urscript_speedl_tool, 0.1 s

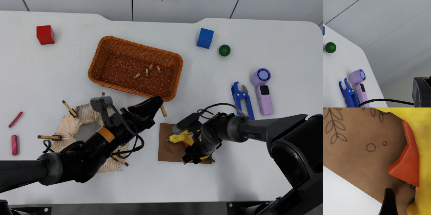R 182 841 203, 0 100 -2, 81 1 59, 54. L 30 593 262, 70 7 71, 43 -84 -34, 6. Camera 862, 7 92 38, 100 -7 0

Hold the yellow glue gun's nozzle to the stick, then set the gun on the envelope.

speedl(in_tool([0.000, 0.000, 0.000, 0.00, 0.00, 0.00]), a=5) # right
rq_move(119) # right
speedl(in_tool([0.000, 0.000, 0.000, 0.00, 0.00, 0.00]), a=5) # left
rq_move(255) # left
